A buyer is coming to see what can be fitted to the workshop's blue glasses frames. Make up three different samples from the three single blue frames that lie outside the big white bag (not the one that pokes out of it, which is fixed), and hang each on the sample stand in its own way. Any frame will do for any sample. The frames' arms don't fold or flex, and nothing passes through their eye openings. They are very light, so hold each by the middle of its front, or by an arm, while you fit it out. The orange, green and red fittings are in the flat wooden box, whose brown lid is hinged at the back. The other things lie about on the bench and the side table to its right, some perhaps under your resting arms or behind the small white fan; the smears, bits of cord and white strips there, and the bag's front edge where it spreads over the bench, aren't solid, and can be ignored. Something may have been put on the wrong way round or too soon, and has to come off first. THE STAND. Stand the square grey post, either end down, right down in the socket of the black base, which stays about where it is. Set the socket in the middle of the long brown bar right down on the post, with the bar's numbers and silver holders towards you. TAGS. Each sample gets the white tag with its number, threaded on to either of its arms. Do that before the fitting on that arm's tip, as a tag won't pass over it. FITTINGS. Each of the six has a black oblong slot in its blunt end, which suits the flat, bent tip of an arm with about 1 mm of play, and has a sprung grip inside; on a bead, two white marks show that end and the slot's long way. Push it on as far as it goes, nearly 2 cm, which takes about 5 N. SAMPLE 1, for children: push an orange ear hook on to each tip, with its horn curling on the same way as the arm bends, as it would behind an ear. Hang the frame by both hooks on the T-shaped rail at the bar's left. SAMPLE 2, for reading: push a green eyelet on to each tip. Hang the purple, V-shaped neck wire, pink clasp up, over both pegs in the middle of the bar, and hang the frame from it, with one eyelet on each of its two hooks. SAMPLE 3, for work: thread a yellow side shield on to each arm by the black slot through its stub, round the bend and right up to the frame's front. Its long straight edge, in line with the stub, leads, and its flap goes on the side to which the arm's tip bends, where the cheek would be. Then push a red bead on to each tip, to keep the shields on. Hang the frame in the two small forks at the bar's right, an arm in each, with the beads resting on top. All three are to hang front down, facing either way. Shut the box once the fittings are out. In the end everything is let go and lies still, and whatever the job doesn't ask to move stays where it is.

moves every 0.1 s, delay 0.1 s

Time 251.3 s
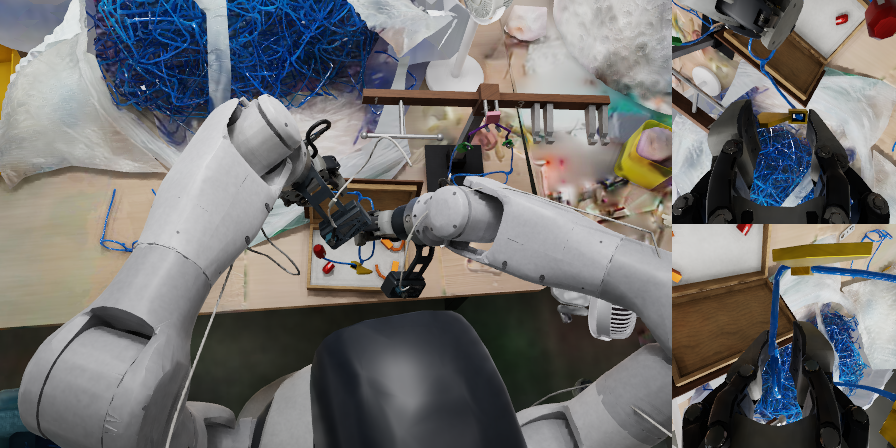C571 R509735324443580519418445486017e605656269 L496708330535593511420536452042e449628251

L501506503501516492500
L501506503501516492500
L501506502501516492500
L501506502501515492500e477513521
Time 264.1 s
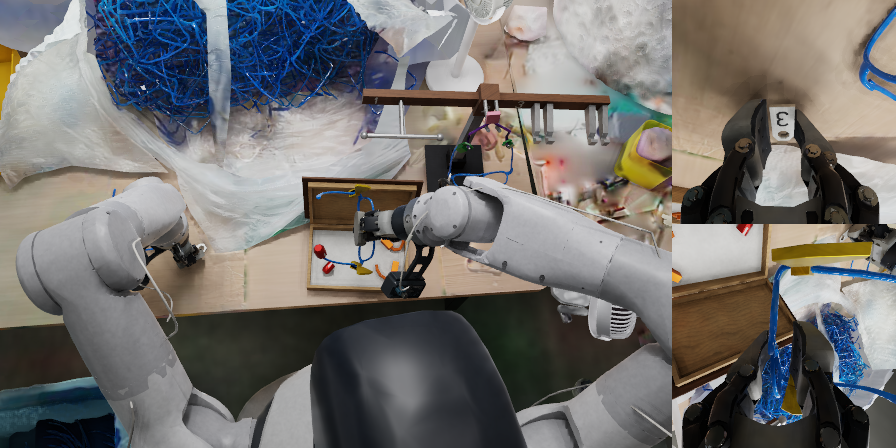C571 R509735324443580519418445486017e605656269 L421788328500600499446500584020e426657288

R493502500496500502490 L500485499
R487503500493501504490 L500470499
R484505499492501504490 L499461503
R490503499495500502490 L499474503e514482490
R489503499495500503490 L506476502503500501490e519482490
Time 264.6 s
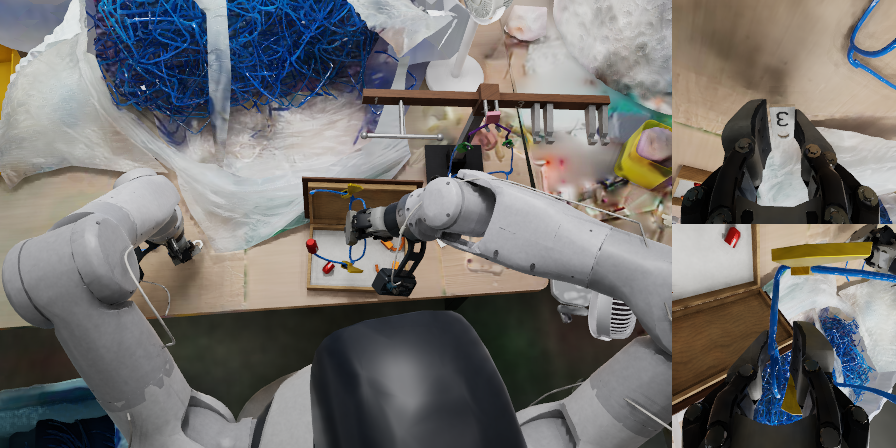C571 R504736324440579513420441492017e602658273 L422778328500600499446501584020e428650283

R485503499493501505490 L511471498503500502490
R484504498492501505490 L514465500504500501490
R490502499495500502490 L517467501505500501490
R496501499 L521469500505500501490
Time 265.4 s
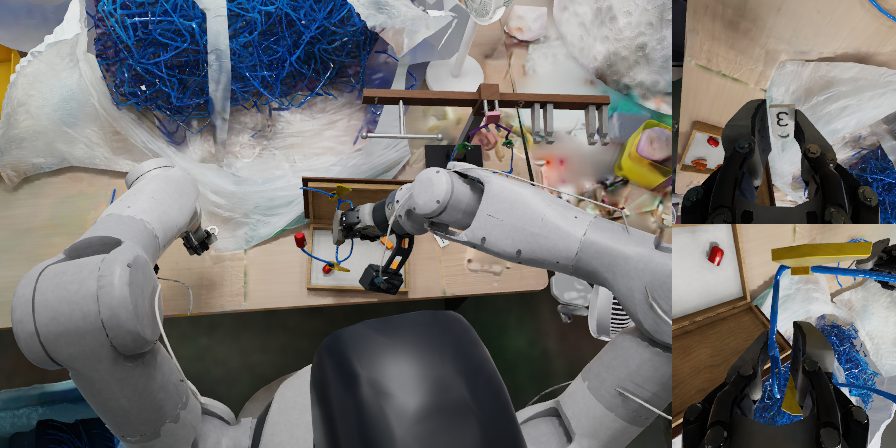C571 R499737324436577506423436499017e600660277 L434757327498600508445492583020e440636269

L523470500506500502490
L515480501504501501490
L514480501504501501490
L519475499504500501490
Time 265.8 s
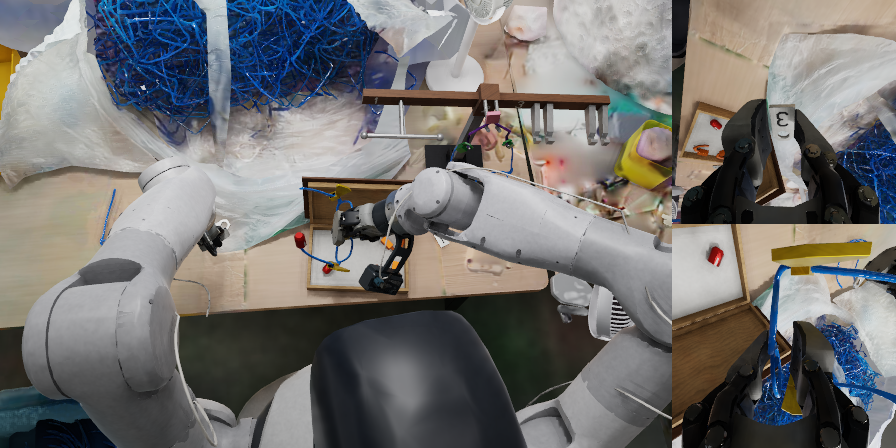C571 R499737324436577506423436499017e600660277 L441748327497599514445487582020e447631261

L524470500506500501490
L515480500504500501490
L514480500504501501490
L519475500505500501490
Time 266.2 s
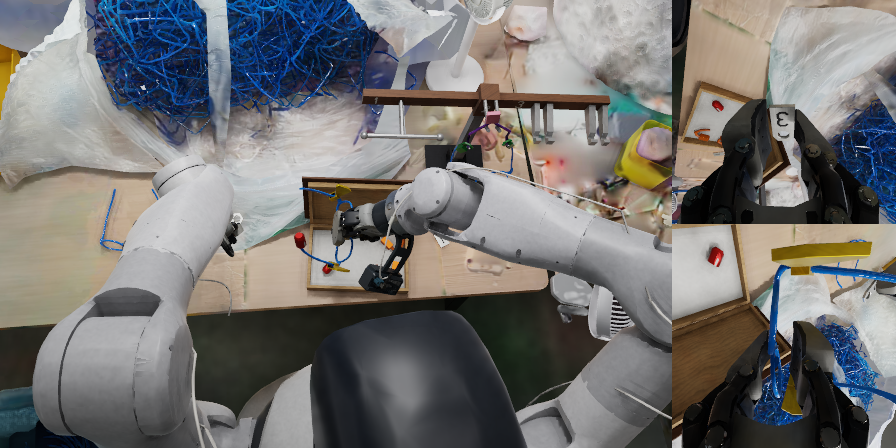C571 R499737324436577506423436499017e600660277 L449739327496598519444482581020e452628253

L524470500506500502490
L515481500504501501490
L515480500504501501490e502498483
L519475499504500501490
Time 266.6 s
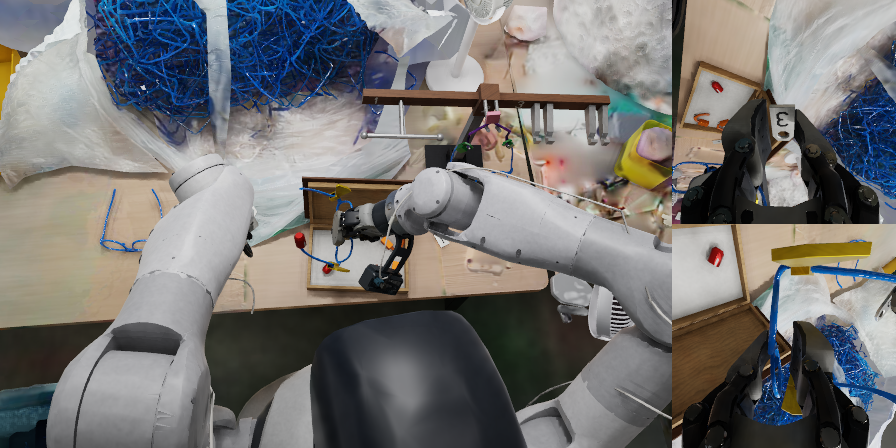C571 R499737324436577506423436499017e600660277 L456731327494597524445477580020e456626246

L524470501506501501490
L515480502505500501490
L515479501505500501490
L519474500505500501490
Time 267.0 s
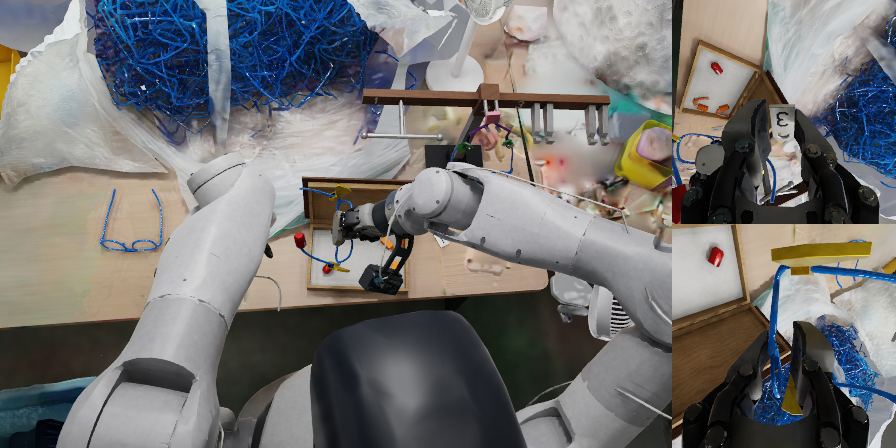C571 R499737324436577506423436499017e600660277 L464722326493595529444472578020e459626238

L524469501506501502490
L515480501504500501490
L514481501504500501490
L515479500504500501490
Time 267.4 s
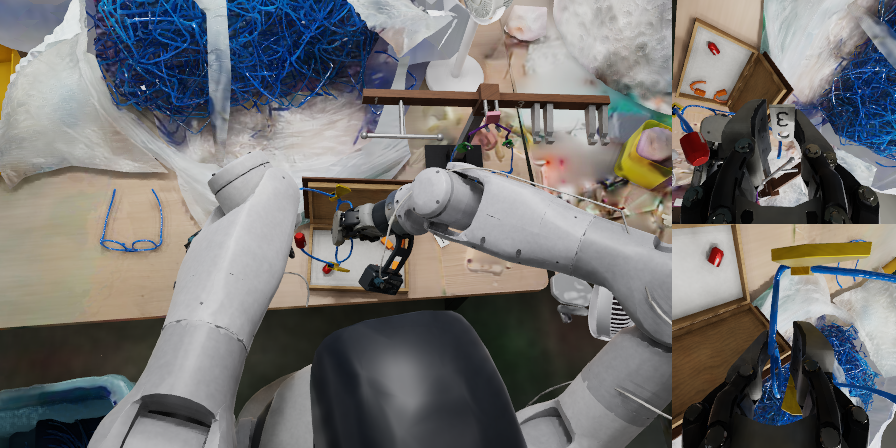C571 R499737324436577506423436499017e600660277 L471713326492594534444468576020e462626232

L517477502505501501490e500501489
L513482501505500501490e498500492
L511485501504500500490
L507490500
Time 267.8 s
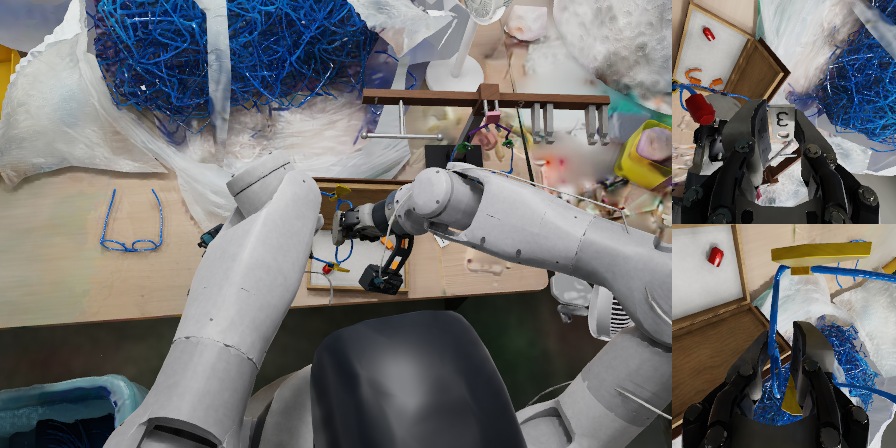C571 R499737324436577506423436499017e600660277 L477706326491592539445463575020e463626229

L504498503
L502504504
L501506504
L500506503
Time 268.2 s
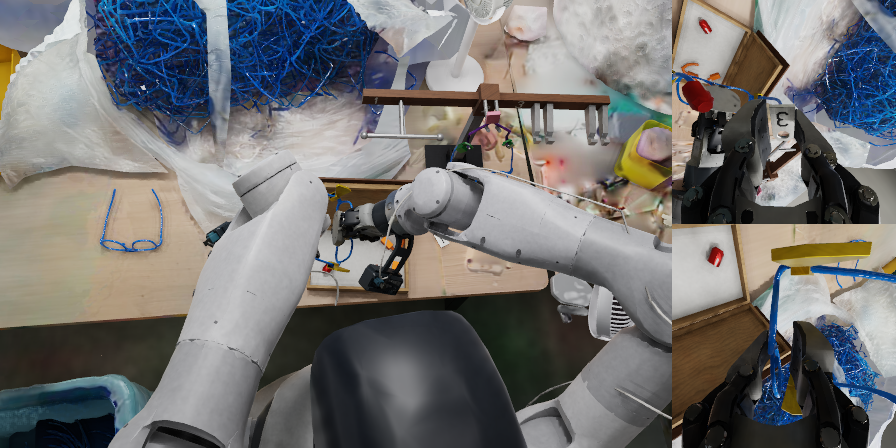C571 R499737324436577506423436499017e600660277 L479705327491591540445462574020e464627229

L500506503
L501506503
L501506502
L500505502
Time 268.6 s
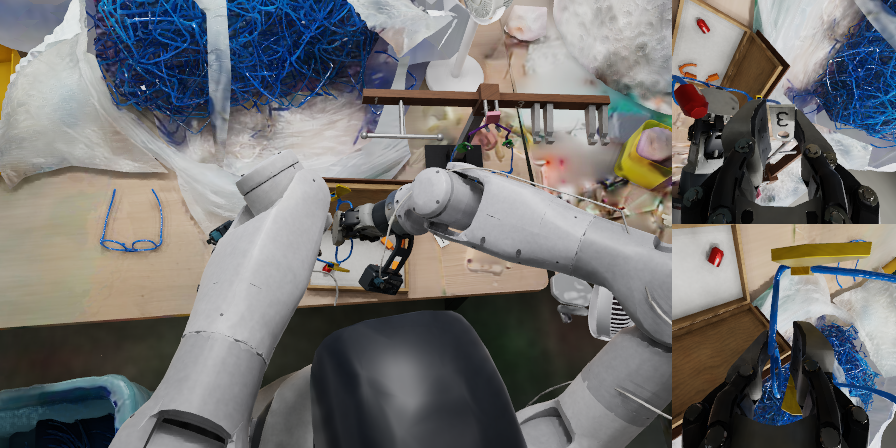C571 R499737324436577506423436499017e600660277 L479707328491591540445462574020e464627230

L499503501e495499503
Le495499502
hold
hold
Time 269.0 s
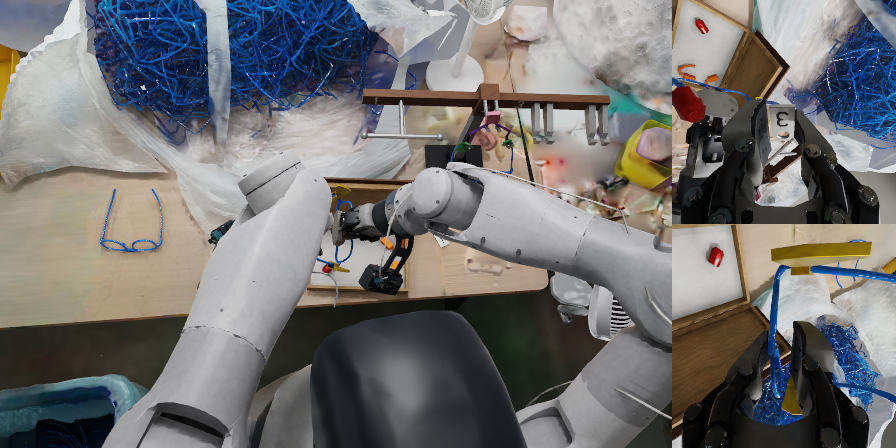C571 R499737324436577506423436499017e600660277 L479708329491591540445462574020e464626232

hold
L499504501
L499507502500500502490
L499509502500501501490
L499510503500502499490
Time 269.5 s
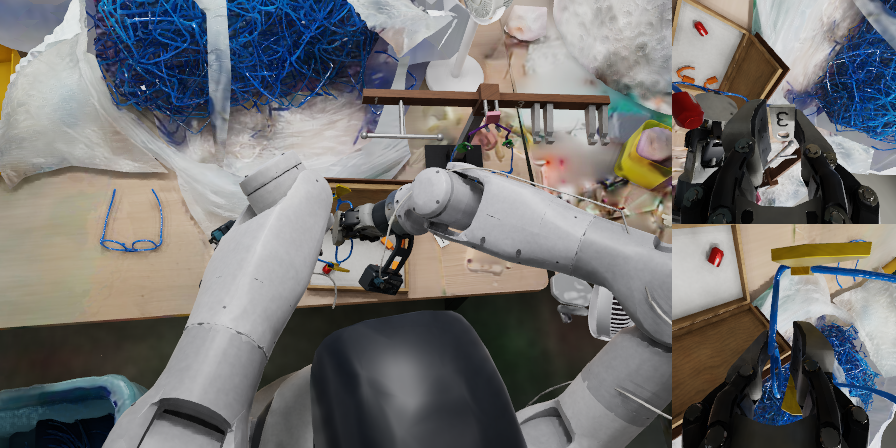C571 R499737324436577506423436499017e600660277 L479709329490591540445461574020e464626232

L498512505499505495490
L498513507498509491490
L497513506498512490490e466497517
L497512505498514490490
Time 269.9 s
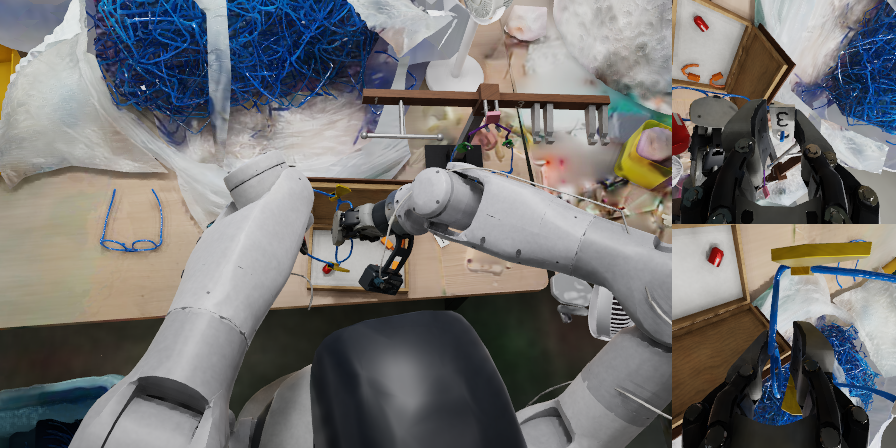C571 R499737324436577506423436499017e600660277 L479714332500591541450465579020e460626236

L500512504498515490490
L501512505498514490490
L502513505498509492490
L502512504499505494490
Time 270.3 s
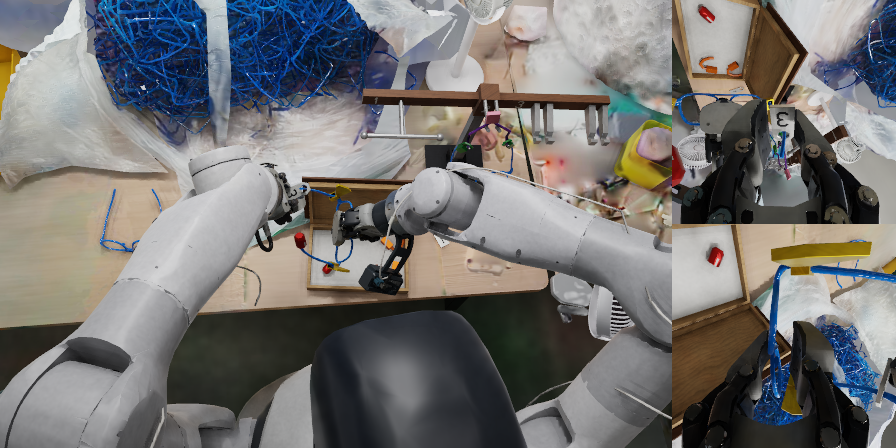C571 R499737324436577506423436499017e600660277 L479719334522590536466472590020e445626244

L503509503500504496490
L501505502
L501504502499501498490
L502504502500502498490
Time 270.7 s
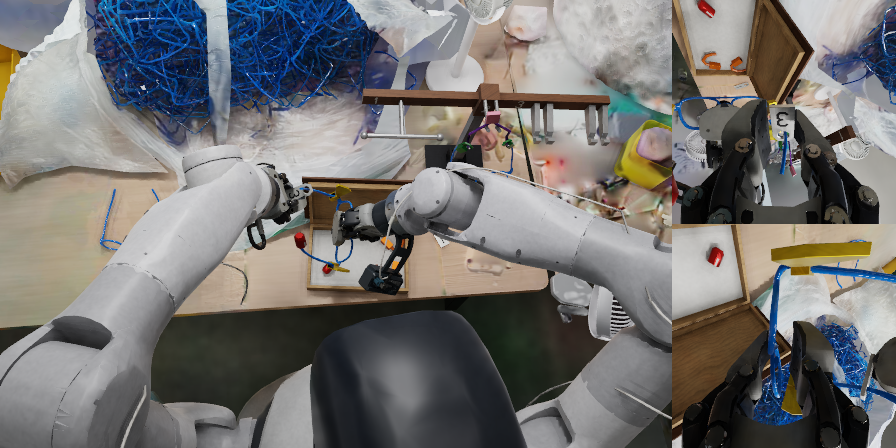C571 R499737324436577506423436499017e600660277 L480722335528589535469474591020e441627248

L503505502500503498490
L503506502500503498490
L504506502500502497490
L502503502
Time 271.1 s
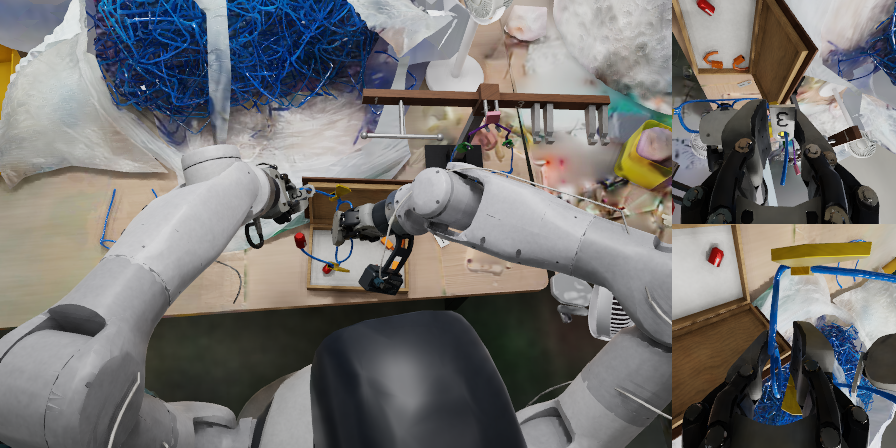C571 R499737324436577506423436499017e600660277 L481724336533588533472475593020e439628251

hold
hold
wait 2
L500499501500500500516
L500499500500500500516
